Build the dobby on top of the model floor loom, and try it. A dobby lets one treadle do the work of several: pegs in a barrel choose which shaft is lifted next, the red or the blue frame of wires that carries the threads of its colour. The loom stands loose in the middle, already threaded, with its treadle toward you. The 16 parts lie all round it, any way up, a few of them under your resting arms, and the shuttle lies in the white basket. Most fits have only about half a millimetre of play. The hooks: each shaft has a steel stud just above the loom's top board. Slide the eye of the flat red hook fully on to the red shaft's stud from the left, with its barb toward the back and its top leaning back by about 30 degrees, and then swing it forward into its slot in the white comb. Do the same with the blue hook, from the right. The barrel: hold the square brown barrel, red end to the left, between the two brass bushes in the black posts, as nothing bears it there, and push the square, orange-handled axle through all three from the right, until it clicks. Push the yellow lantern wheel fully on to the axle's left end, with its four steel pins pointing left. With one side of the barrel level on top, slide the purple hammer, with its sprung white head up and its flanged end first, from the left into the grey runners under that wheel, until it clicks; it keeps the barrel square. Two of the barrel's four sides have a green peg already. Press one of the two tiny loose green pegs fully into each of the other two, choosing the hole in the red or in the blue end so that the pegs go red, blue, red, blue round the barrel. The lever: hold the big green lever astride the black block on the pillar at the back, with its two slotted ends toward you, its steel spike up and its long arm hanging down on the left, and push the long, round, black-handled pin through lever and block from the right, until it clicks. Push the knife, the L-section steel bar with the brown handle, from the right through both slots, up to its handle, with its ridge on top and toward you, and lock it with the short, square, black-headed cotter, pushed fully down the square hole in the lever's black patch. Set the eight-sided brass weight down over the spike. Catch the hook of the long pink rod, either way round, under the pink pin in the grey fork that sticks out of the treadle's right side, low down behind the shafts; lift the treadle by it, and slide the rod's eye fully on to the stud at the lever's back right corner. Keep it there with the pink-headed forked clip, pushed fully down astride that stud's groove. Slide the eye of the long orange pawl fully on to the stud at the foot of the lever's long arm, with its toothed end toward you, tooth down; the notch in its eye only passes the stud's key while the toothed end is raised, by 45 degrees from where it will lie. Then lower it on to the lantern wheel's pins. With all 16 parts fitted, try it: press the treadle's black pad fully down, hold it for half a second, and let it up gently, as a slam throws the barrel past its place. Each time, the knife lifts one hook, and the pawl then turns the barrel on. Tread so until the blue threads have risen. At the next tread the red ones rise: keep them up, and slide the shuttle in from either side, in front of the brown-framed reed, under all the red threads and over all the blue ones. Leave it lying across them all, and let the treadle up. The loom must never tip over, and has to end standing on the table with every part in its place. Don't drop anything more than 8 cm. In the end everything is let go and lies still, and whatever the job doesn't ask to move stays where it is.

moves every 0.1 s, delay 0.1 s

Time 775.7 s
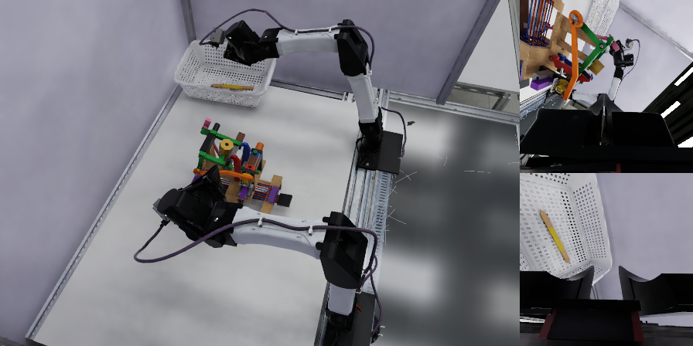C555 R486716535468545583533423554044 L471696391489533594454415525000

L538510500482497491500
L543505498482498494500
L545504497481498495500
L539505496483499496500
L542509496481499495500
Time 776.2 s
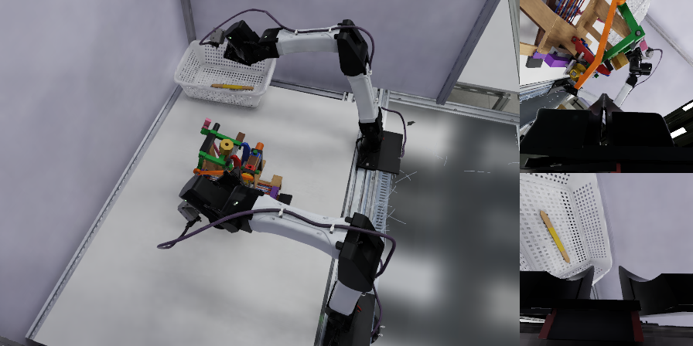C555 R486716535468545583533423554044 L485701393492554584443428541000

L542513493479498495500
L536513493482498496500
L539514491481498497500
L539517488479497498500
L532515489482497498500
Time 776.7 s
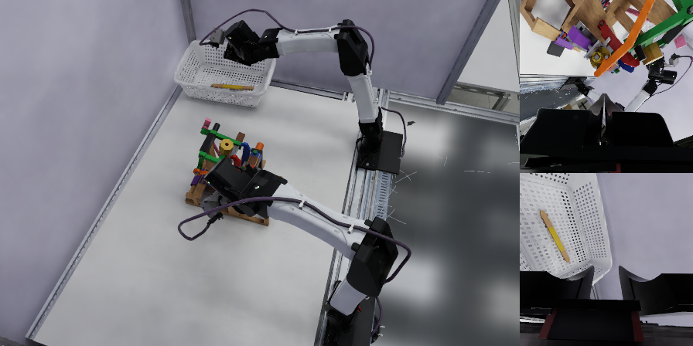C555 R486716535469545583533423554044 L498705394495570571442440555000

L535520488479497499500
L533525485477496501500
L534532485474496504500
L535534485473497507500
L526539487474495511500
